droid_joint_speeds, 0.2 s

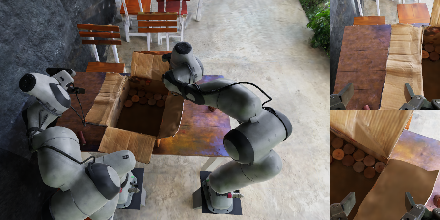R joints 27 -4 2 -121 -5 131 12, 524 2 330, 26 7 -96, 35 -94 2, 84. L joints 22 -41 16 -148 -9 132 42, 379 526 389, 49 -1 -87, -2 -100 0, 87. Camera -188 20 1242, 49 2 -87, 5 -100 0

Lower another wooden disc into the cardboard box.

[-0.10, -0.17, -0.08, -0.07, -0.02, -0.13, 0.11, 0.04, 0.00, 0.00, 0.00, 0.00, 0.00, 0.00, 0.00, 0.01]
